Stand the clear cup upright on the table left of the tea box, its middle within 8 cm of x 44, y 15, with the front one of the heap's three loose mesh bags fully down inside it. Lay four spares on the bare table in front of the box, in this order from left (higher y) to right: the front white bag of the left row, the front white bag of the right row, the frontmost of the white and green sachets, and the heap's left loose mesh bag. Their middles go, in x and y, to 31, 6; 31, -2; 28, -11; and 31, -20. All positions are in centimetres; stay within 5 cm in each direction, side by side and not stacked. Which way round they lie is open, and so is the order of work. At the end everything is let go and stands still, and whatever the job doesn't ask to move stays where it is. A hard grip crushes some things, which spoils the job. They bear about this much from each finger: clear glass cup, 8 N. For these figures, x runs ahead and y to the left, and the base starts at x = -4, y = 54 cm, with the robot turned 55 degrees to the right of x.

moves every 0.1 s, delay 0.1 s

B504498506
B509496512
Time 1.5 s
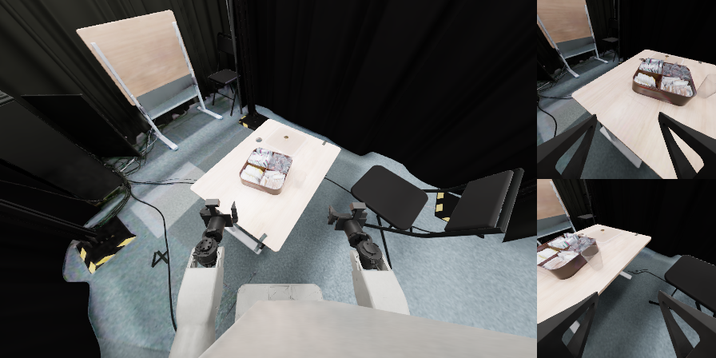C556 R577658321501538593600503498089e568643162 L453653323498535594600499502089e459644164 E500555

B513494515
B517493518
B518492519
B518492519
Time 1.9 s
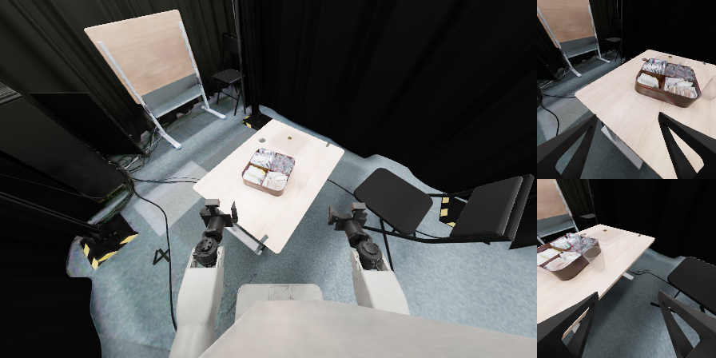C555 R575656325499538593600503500089e570641165 L451651325496535594600499504089e460642166 E500555

B518491519
B518491518
B518491518
B518491518
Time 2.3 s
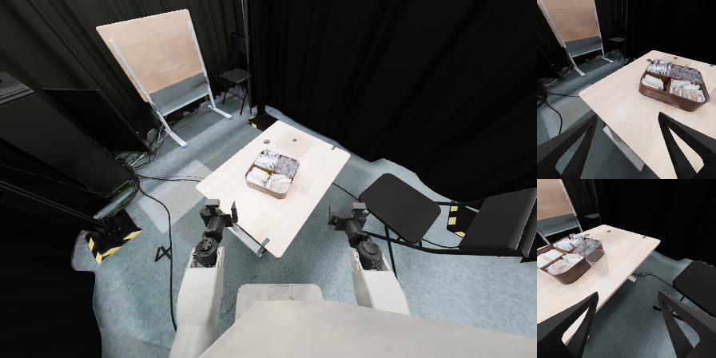C555 R575656323500538593600503499089e569641164 L451651324497535594600499504089e460642165 E500555

B518492519
B518492519
B518492519
B518491518
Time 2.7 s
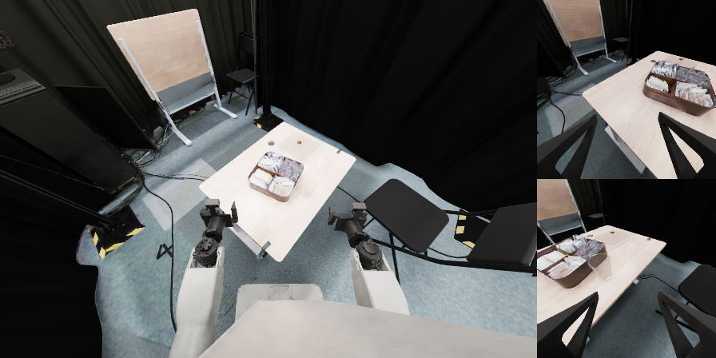C555 R575656323500538593600503499089e570641164 L451651324497535594600499504089e460642165 E500555

B519491518
B519491518
B519491519
B518491519
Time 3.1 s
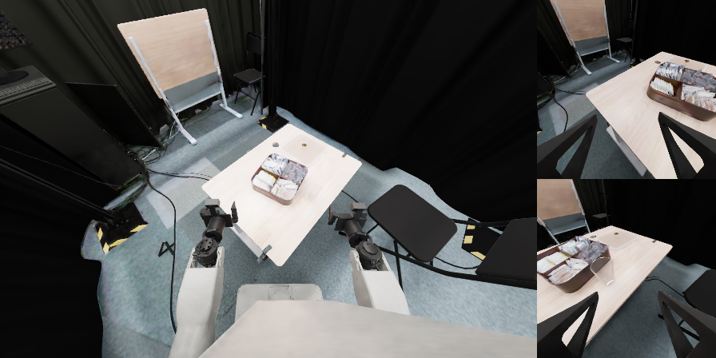C555 R581658322500538593600503499089e574643163 L457654323497535594600499504089e465644164 E500555

B518491519
B518491518
B518491518
B518491519
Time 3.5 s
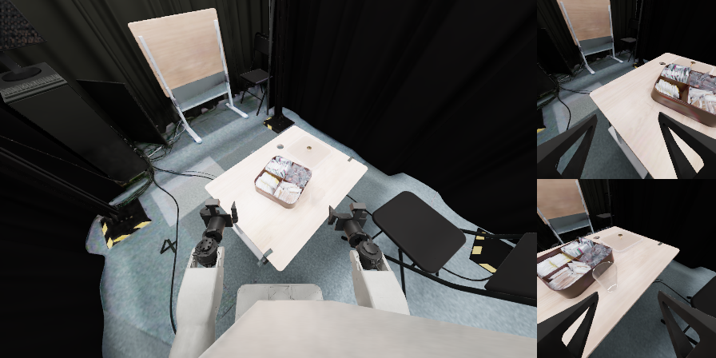C555 R574658324500538593600503499089e567643165 L450653326497535594600499503089e457644167 E500555

B518492519
B518492519
B518492518
B518491518
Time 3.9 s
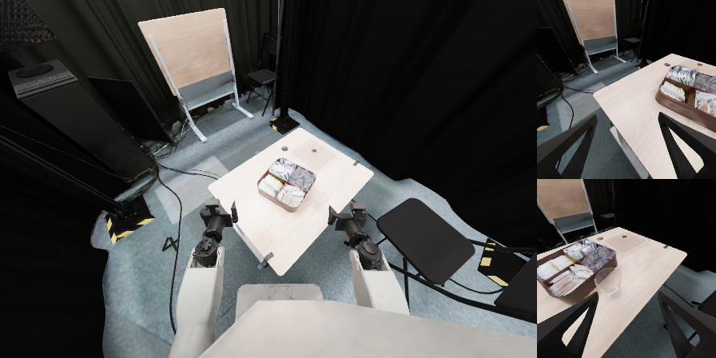C554 R578653328499538593600503500089e573638168 L454648328496535594600499505089e464639169 E500555

B518491518
B518491519
B518491519
B518491519
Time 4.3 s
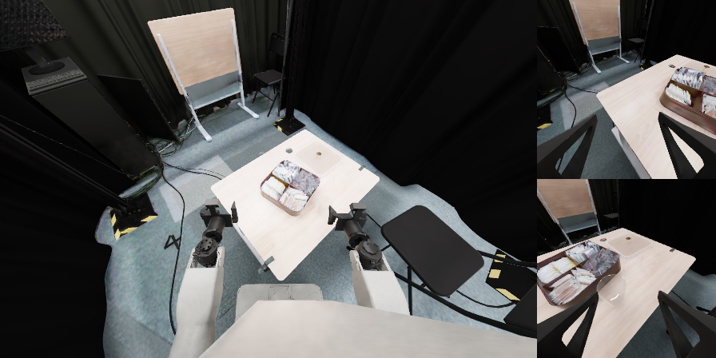C555 R575654326499538593600503499089e570640167 L451650327496535594600499504089e460641168 E500555

B518491518
B518491518
B518491518
B518491519
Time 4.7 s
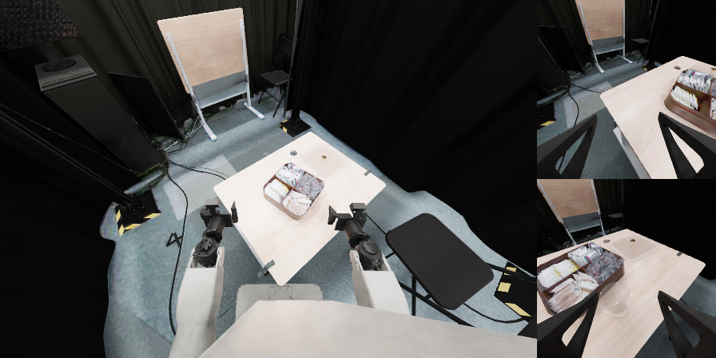C556 R578656322500538593600503499089e571641163 L453651323497535594600499504089e462642165 E500555

B513493513
B508495507
B504497503
hold
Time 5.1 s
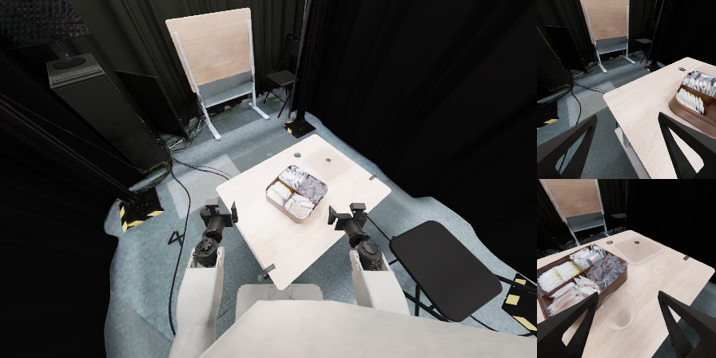C555 R578656323501538593600503498089e570642163 L454652325498535594600499503089e461643166 E500555

hold
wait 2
R500500500499497498500
R499499500498495497500
R499499500494489492500
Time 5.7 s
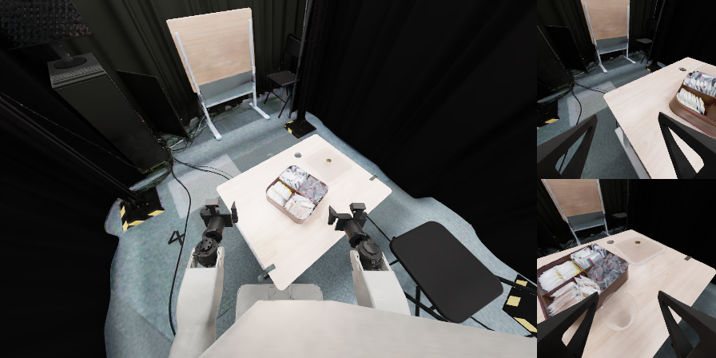C556 R570656319499539592600502501089e567641160 L446652320497535594600499504089e455643162 E500555

R498498501492483488500
R499495503491478484500
R499495503489474482500e590491528
R497496501487471480500e601484538
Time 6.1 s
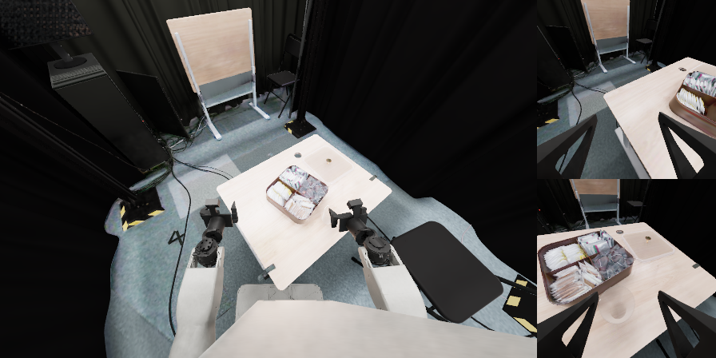C556 R569657319487549586597490521089e583641164 L446652320497535594600499504089e455643162 E500555

R497496501485467477500e612475549
R499495501484463474500e622464563
R500495500482459471500e630452578
R501495500480456468500e636439593
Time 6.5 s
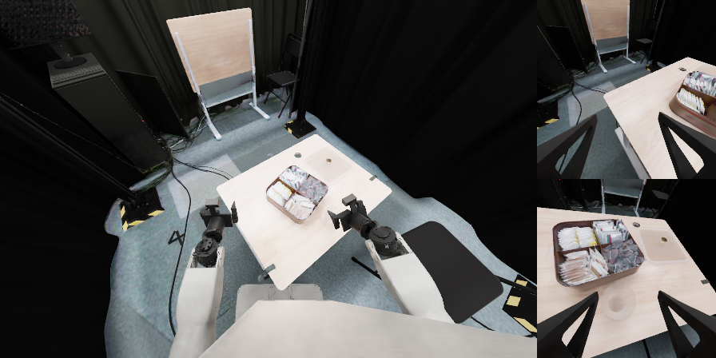C556 R566656320475559577588480544089e604638173 L446652320497535594600499504089e455643162 E500555

R503496499477452465500e637425608
R507497498475449462500e635413622
R512498497474446458500e628403633
R519499497472444455500e617397640
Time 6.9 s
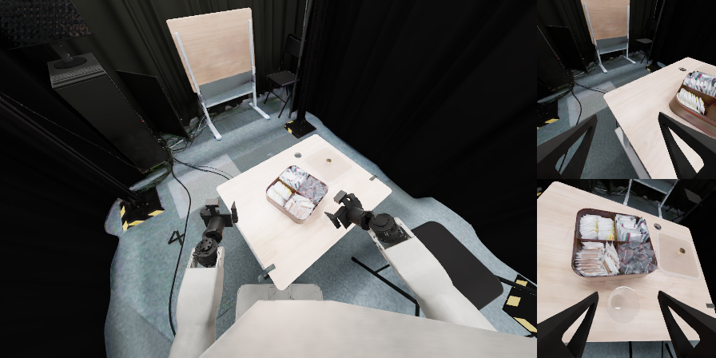C556 R560655320465569564570474567089e622632186 L446652320497535594600499504089e455643162 E500555

R526499496471442451500e602395644
R534499496470440448500e586398645
R541500495469438445500e570402645
R547501494467436442500e556408643
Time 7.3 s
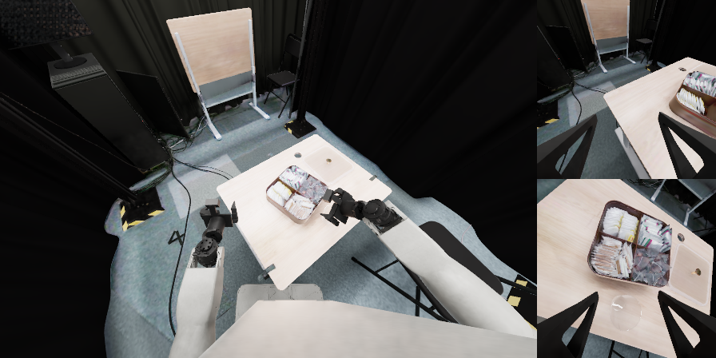C556 R552655321459578548545472585089e634625204 L446652320497535594600499504089e455643162 E500555

R553501494467434439500e544412642
R558500495468436439500e536416635
R562500495469438439500e529419628
R564507496472445442500e524425616
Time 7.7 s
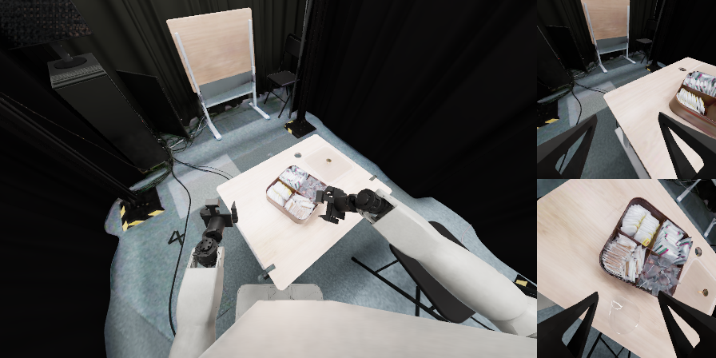C556 R548656320460586533521474594089e640619219 L446652320497535594600499504089e455643162 E500555

R565513498474451446500e520432604
R567518500477457449500e517438591
R567522502480464454500e514445578
R565523503483470458500e512451567
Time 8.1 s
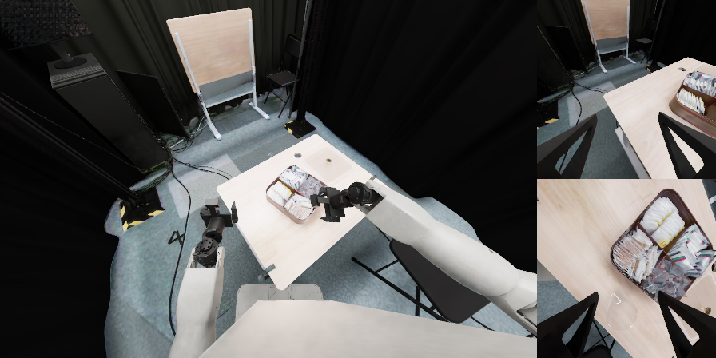C556 R547659318468593518496480598089e642613231 L446652320497535594600499504089e455643162 E500555

R561523505486476464500e510457556
R555518506489481469500e508464545
R547511508491486475500e507470535
R537505509494491482500e505477525
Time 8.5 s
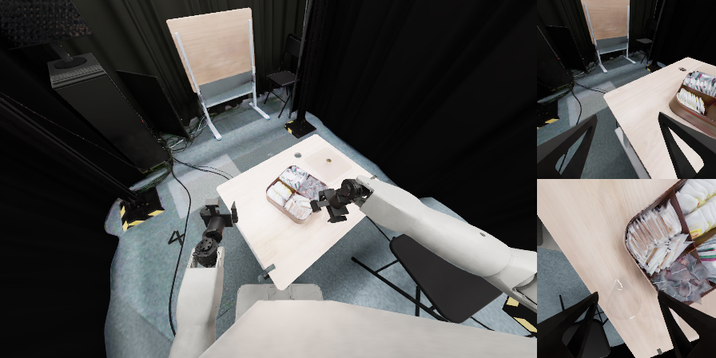C556 R555665317487599505476492597089e643607241 L446652320497535594600499504089e455643162 E500555

R525500509497495489500e504485515
R512496509501499496500
R504497505
hold
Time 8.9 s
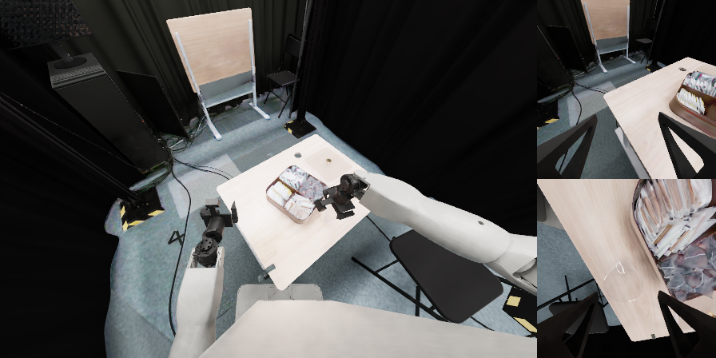C556 R563665320499600501470499595089e644602247 L446652320497535594600499504089e455643162 E500555

hold
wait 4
R501504497
R501509494
R501518494
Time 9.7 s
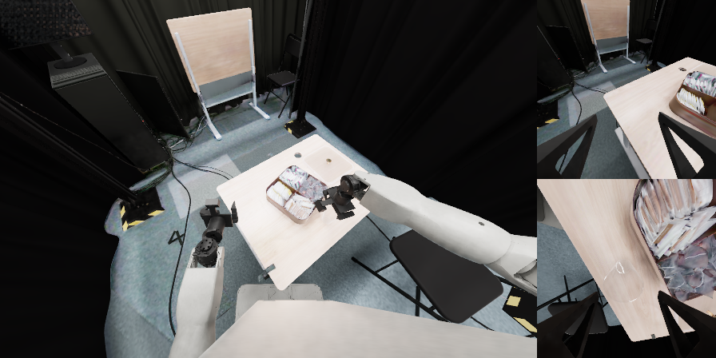C556 R563666319499600501470499595089e645602246 L446652320497535594600499504089e455643162 E500555

R501524496
R501522499499500500495
R499517500499500500495
R498508501500500500495
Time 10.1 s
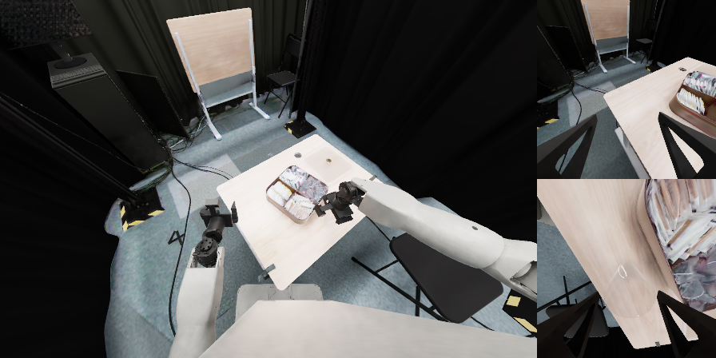C556 R564674318500600501470499595086e644604244 L446652320497535594600499504089e455643162 E500555

R498502501500499500495
R499500501500500500495
R500500501500500500495
R499500500500500500495
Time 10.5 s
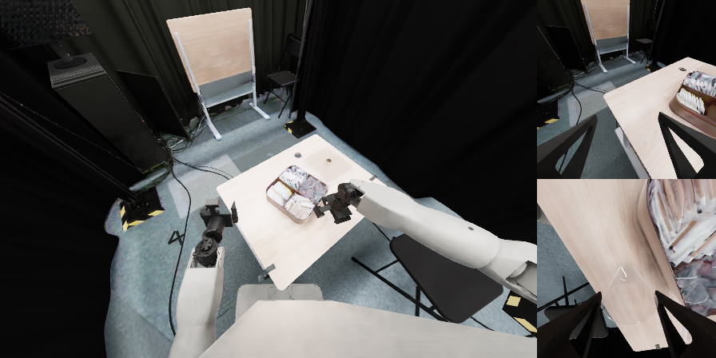C556 R564675318500600501469499595078e644605244 L446652320497535594600499504089e455643162 E500555

R499500501500500500495
R499500501500500500495
R500500501500500500495
hold
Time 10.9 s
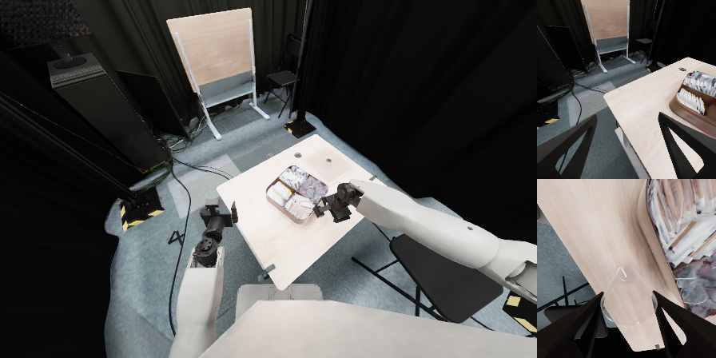C556 R564675318500600501469499595070e643605244 L446652320497535594600499504089e455643162 E500555

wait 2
R500492500
R500484500
R500479500
R500476502
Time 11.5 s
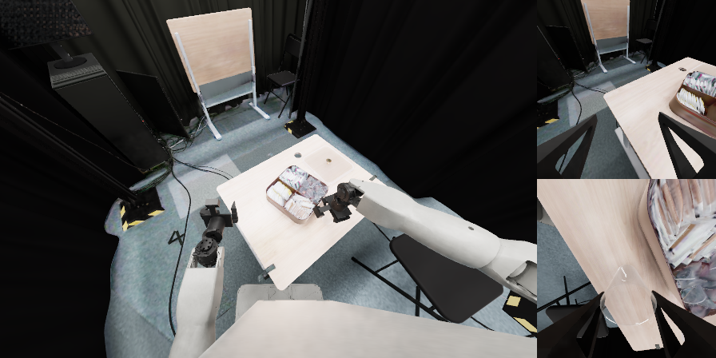C556 R563673317500600500469500595069e644604245 L446652320497535594600499504089e455643162 E500555

R502484502
R501493501
hold
hold
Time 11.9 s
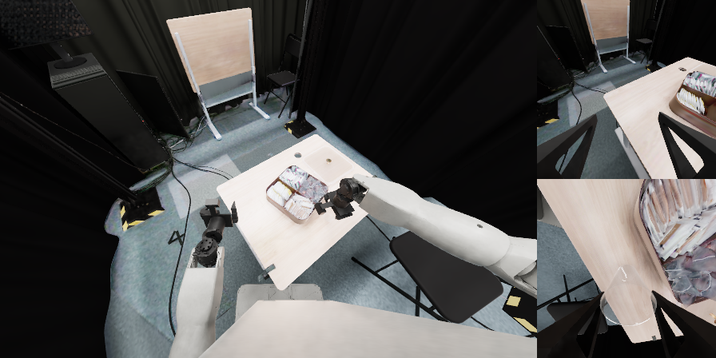C556 R563668318500600501469499595069e645602245 L446652320497535594600499504089e455643162 E500555

hold
R496498496
R491498492
R479498484
R470498476
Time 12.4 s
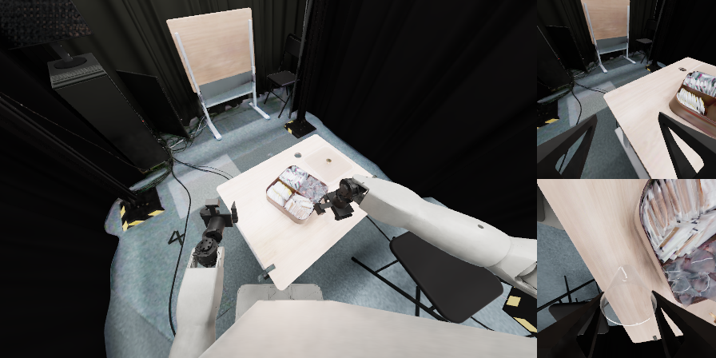C556 R562667317500600502470499595069e644603246 L446652320497535594600499504089e455643162 E500555

R455498466
R446496461
R436496468500497501500
R430495477500496502500
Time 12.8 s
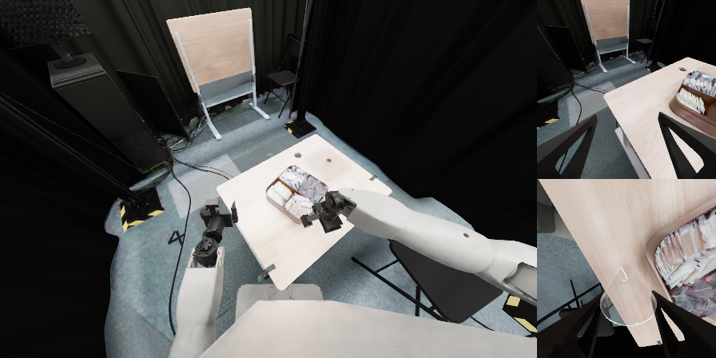C556 R546667303502600500470500595069e639608248 L446652320497535594600499504089e455643162 E500555

R426494501501488502500
R427493519501481502500
R430495536502478501500e441504557
R427496543502478501500e436498560
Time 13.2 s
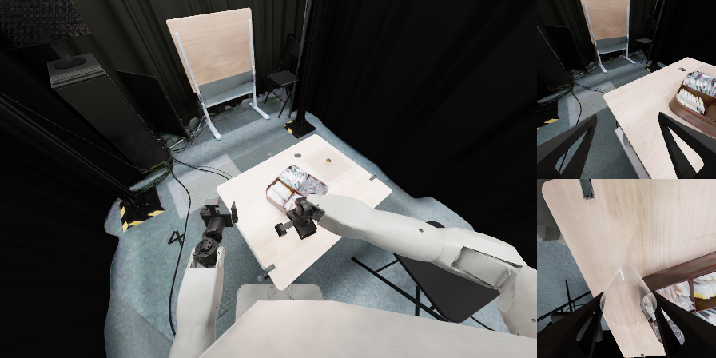C556 R521667300500600499455501589069e622615261 L446652320497535594600499504089e455643162 E500555

R429495545501478501500e435493557
R429494546502478501500e434489553
R441502537502482501500e445489542
R454509529501486500500e456491530
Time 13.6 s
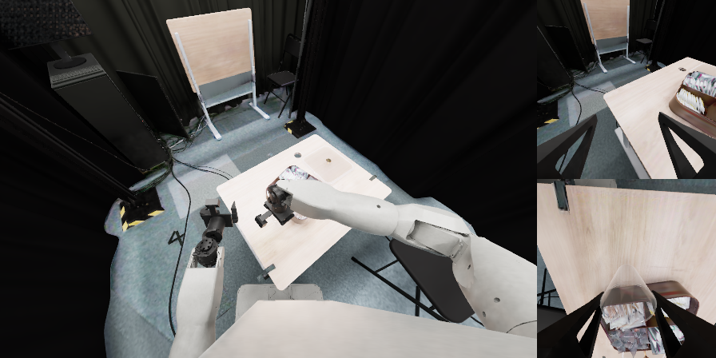C556 R500668313500600499435500576069e604614277 L446652320497535594600499504089e455643162 E500555

R475514516501494500500
R491517505
R501518500
R502516498e501495504
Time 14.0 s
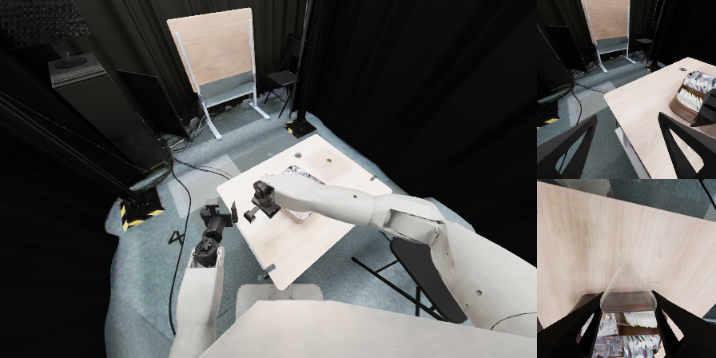C556 R490672319499600501428499570069e593613283 L446652320497535594600499504089e455643162 E500555

R500507500500499500521e502491507
R501499503500500500521
R500495508501501500512
R501498503
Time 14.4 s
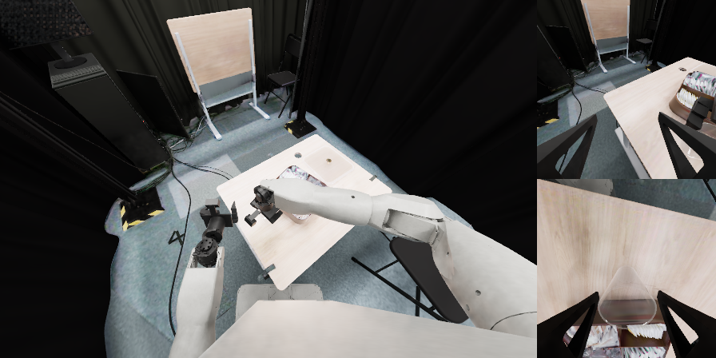C556 R489676318499600500428500569088e593612284 L446652320497535594600499504089e455643162 E500555

hold
hold
hold
R500493500
R500485500
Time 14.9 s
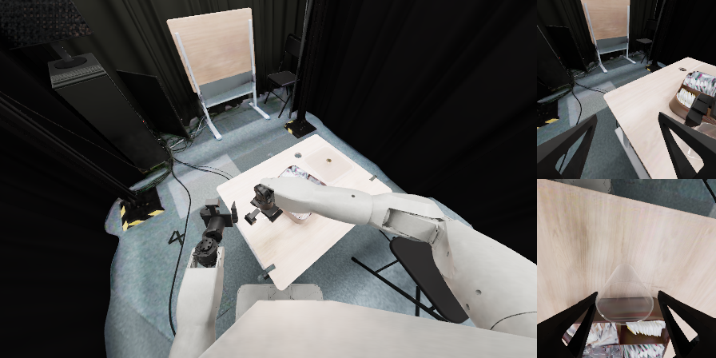C556 R490676318500600500428500570089e593611285 L446652320497535594600499504089e455643162 E500555

R500468503
R501456503e508473518
R512461518501499501492e516468517
R525471534502499501492
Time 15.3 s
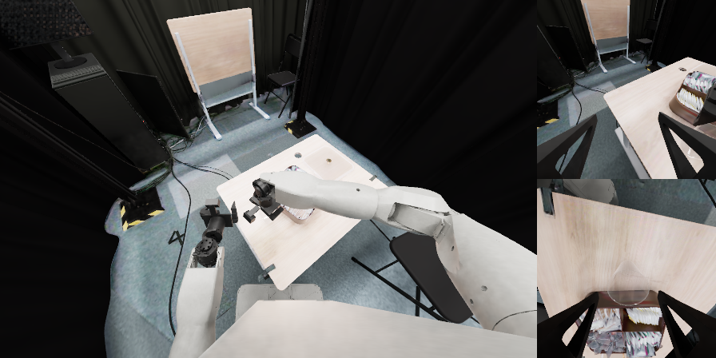C556 R490665317500600498428501569087e596606288 L446652320497535594600499504089e455643162 E500555

R542487547502499500485
R552498552501500499485
R555502554500500499485e527479500
R553499555500499500485e523478501
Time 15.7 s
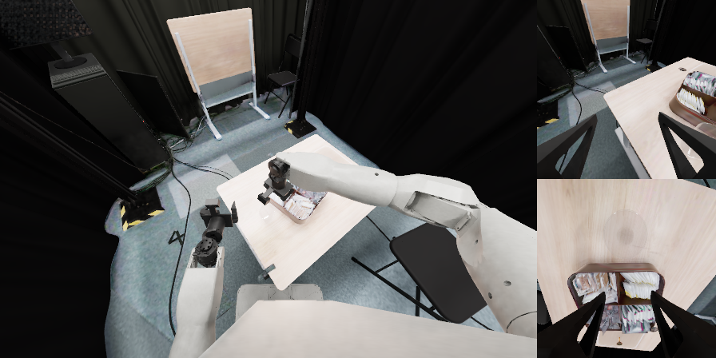C556 R505660334500600499426500567065e604598290 L446652320497535594600499504089e455643162 E500555

R552494559502499500485
R551493559502499500485
R545497549500499500485
R539498542500500500485
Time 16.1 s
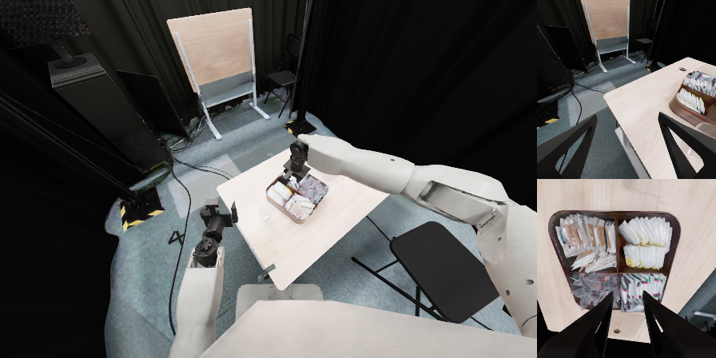C556 R525659356500600500424500565041e611591290 L446652320497535594600499504089e455643162 E500555

R524505527501500500485
R513512515501500501491
R503516505
R499518500
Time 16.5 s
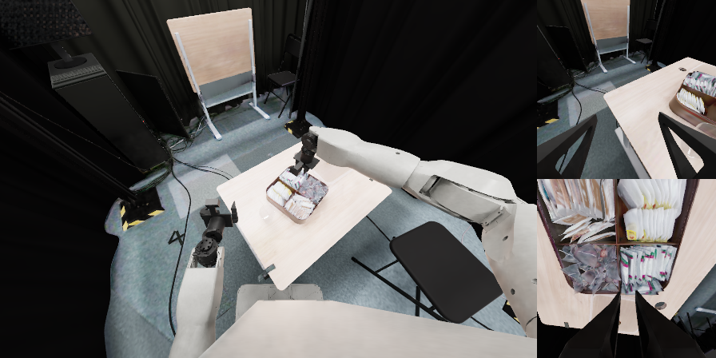C556 R535661367500600501424499565022e612590290 L446652320497535594600499504089e455643162 E500555

R498519498
R498517498
R499510500
R499503501
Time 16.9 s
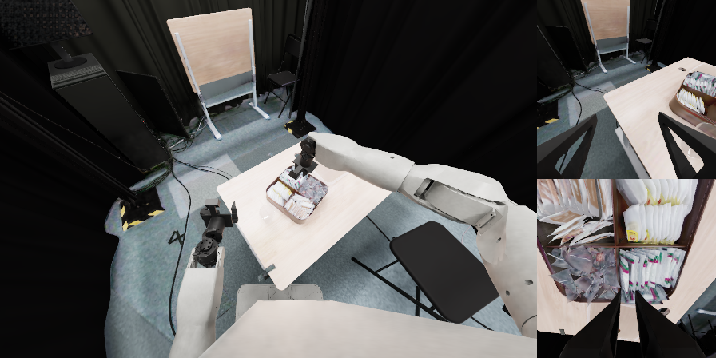C556 R535667366500600500424499565022e610592290 L446652320497535594600499504089e455643162 E500555

hold
R498500501
hold
hold
hold
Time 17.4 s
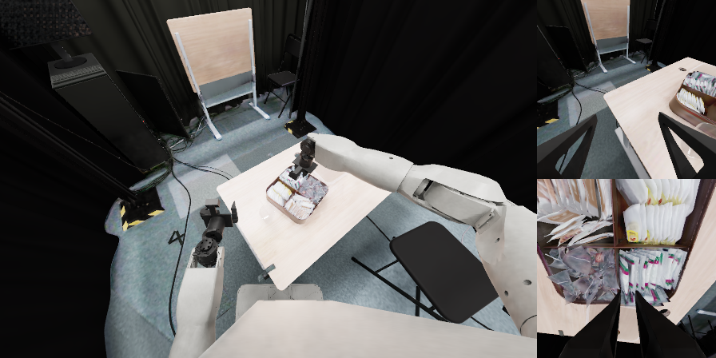C556 R534668366499600500424499565022e610592290 L446652320497535594600499504089e455643162 E500555

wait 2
R501505499
R502510499500501500500
R502518498
R502525496
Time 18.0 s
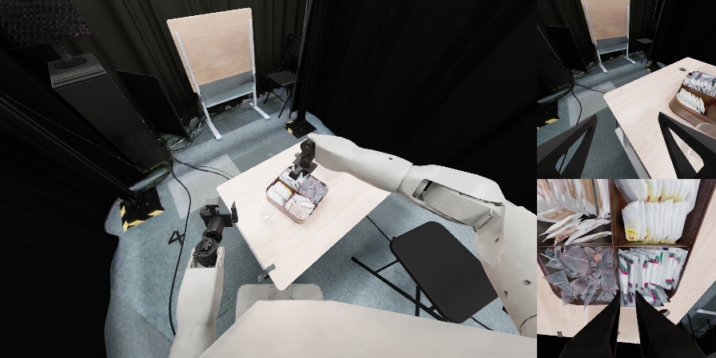C556 R535669367499600501424498565022e610593290 L446652320497535594600499504089e455643162 E500555

R501523496
R500517496
R500511499
R499509499
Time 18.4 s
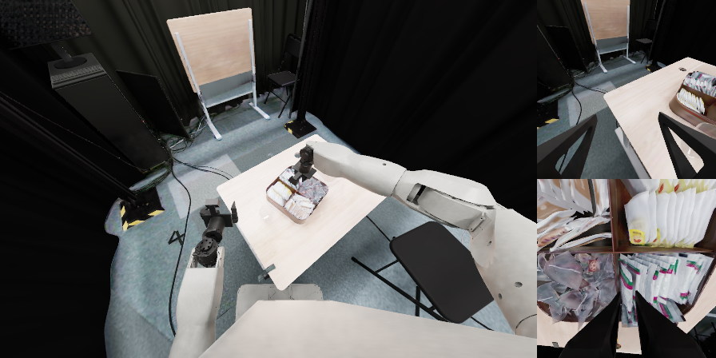C556 R535678366499600500425499566022e608596289 L446652320497535594600499504089e455643162 E500555

R499505500
hold
R500500500500500499495
R500500499500500499495
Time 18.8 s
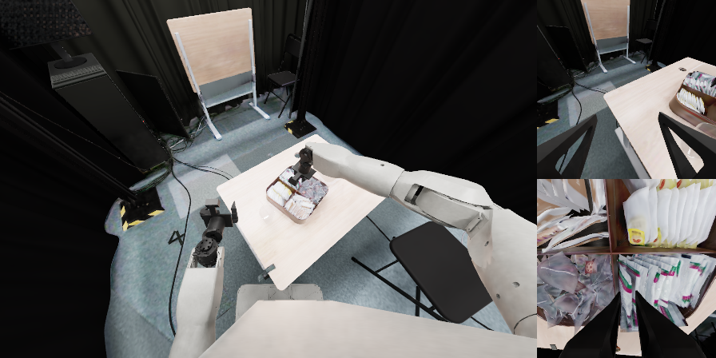C556 R535679366499600501425499566021e608597289 L446652320497535594600499504089e455643162 E500555

R500501499499500500490
R500500499499500500491
R500500500500500500493
R500500500500500500495
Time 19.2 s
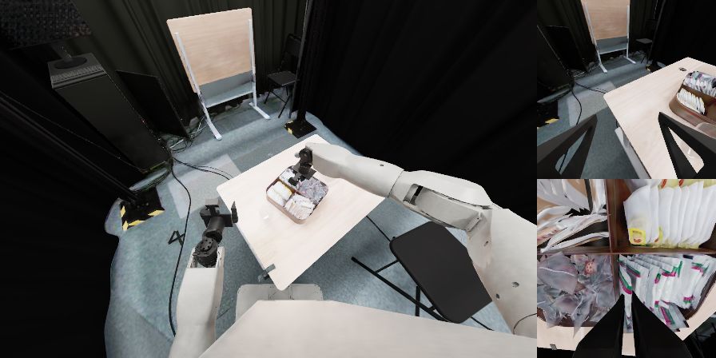C556 R535680366500600501424500566009e607597289 L446652320497535594600499504089e455643162 E500555

R500500499500500500495
R500499500500500500495
R500500500500500500495
R501500501500500500495
